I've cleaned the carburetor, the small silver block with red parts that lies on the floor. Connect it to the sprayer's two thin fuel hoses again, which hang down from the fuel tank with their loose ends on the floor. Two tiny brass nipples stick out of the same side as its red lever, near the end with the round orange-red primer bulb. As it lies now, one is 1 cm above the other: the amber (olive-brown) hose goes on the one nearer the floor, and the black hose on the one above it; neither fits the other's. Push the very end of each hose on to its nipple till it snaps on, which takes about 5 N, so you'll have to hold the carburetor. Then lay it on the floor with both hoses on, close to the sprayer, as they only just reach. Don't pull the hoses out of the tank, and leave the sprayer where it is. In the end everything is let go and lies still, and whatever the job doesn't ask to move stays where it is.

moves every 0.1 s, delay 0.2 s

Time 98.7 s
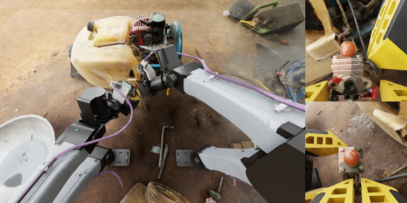C567 R482598306421561504547556568004 L475601306546549574583505445052

R500498500 L501501499
R501499499 L500501500
R503500498 L499501501
R504501497 L497501502
R504501497 L498501502
R504501497 L498501502
R504501497 L498501502
R504501498 L498501502
R504501497 L498501502
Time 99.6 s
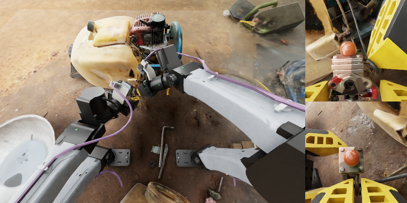C567 R482598306421561504547557568004 L475601305547549574583505445052

R504501498 L498500502
R504500498 L498500502
R503500498 L498499503
R501499497 L498499503
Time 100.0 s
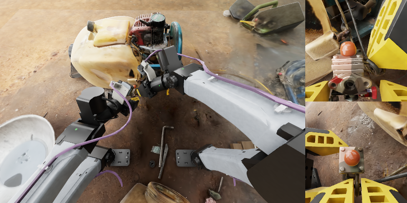C567 R482598305420560504546556569004 L475602305548549573582504443052

R501499497 L497499503
R501498498 L497498503
R501498499 L497498503
R500499498 L497498503
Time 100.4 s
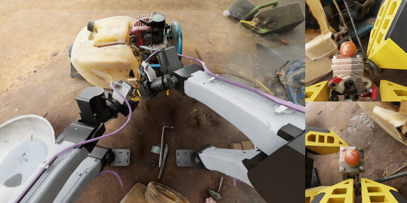C567 R482598305420560504546556569004 L475602305549549572581504442052

R500499498 L497499503
L497499503
L497499503
L497499503
L497499502
R500500499499499500514 L497499502
R500500499499499500508 L497499502
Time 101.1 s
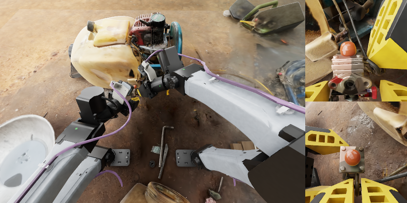C567 R483598305420560505546556569004 L475602305549549572581504442052

R500500498499499500505 L497499502
R499500497 L497499502
R499500498 L497499502
R499500498 L497499502
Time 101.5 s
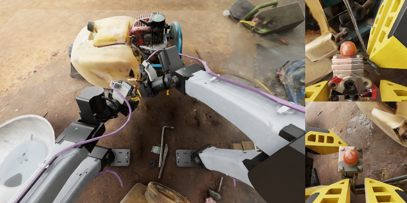C567 R483598306420560505546555569012 L475602305549549572581504442052

L497499502
R512493497 L497499502
R525485496500501500500 L498499501
R529482497 L498499501
R538488496504503501500
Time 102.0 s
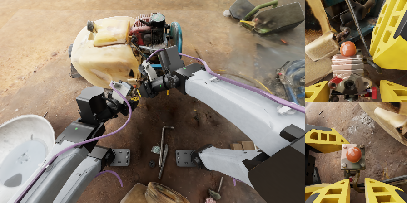C567 R484597305420560503545556570012 L475602306549549572582504442052

R541497494506504501500
R538507492505504501500
R540515488504505501500 L501503500496495500490
R540519489505505502500 L501506499493490499490
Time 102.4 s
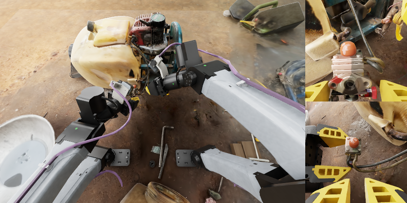C567 R494590305418556511545552572012 L475602306548549573582504443052

R537519490505505502500 L501508498491489499490
R537516491508505503500 L499512498489486499490
R538514492510505503500 L497514498487483500490
R535513493510504503500 L497514498488484500490
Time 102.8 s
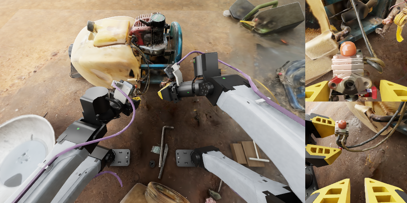C567 R505593302418554518549550572012 L476602305545551573584503446052

R521510496507502502500 L496515498486482500490
R507509496503499501500 L494516498485479500490
R502509496 L495517497484477500490
R502510497 L494518496484475500490
